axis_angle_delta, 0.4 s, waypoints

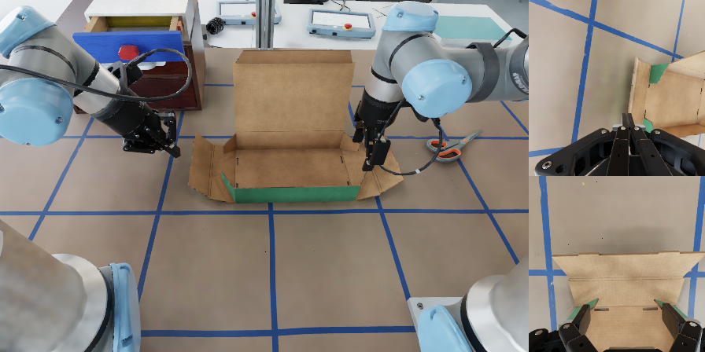R 429 -214 56, 0 0 -100, -100 -3 0, 88. L 398 199 103, 15 -47 -87, 14 -86 49, 1. Camera -78 32 577, 65 -3 -76, -2 -100 2

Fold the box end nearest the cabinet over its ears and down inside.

right position: 0.0 0.0 0.0; rotation: -0.90 -0.42 0.12 0.4; gripper: 8.7
left position: 0.4 1.6 -0.5; rotation: -0.04 -0.46 -0.89 6.7; gripper: 0.1
